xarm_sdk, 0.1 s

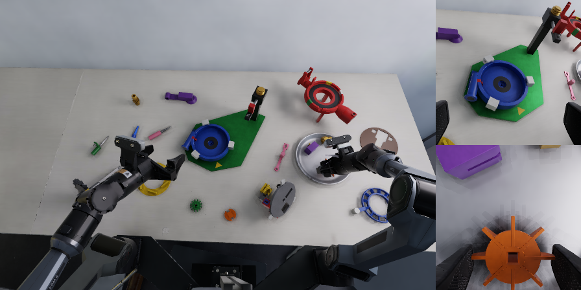R 308 -353 25, 23 9 -97, 29 -96 -2, 68. L 244 181 235, 72 -44 -54, -34 -90 28, 100. Camera -17 24 871, 42 2 -91, 5 -100 0
right.set_servo_cartesian([307.7, -353.2, 25.4, -178.9, -14.2, 16.6])
right.set_gripper_position(580)
left.set_servo_cartesian([244.3, 181.2, 234.6, 152.2, -52.5, 2.1])
left.set_gripper_position(850)

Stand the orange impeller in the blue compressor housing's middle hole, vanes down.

right.set_servo_cartesian([305.9, -351.5, 47.2, -178.3, -14.0, 16.5])
right.set_gripper_position(487)
left.set_servo_cartesian([246.0, 177.5, 235.4, 151.1, -52.0, 2.9])
